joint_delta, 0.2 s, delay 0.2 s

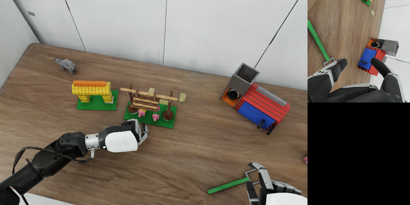R joints 24 -30 6 -42 -62 15 -6, 328 -259 174, 73 19 -65, 64 15 76, 44, tips -10 123 180, -8 188 174, -12 129 110, -34 125 105, -51 127 109. L joints -20 33 -38 4 127 -5 36, 459 78 49, 86 -10 -50, -15 -99 -5, 23, tips 52 135 169, 48 179 163, 41 132 105, 62 129 97, 78 128 96. Camera 169 -42 764, 46 10 -88, 22 -98 0

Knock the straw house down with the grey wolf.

R500500500500500500500506t500500500i500500500 L497592544431307416468507t500500500i500500500m500500500r500500500l500500500
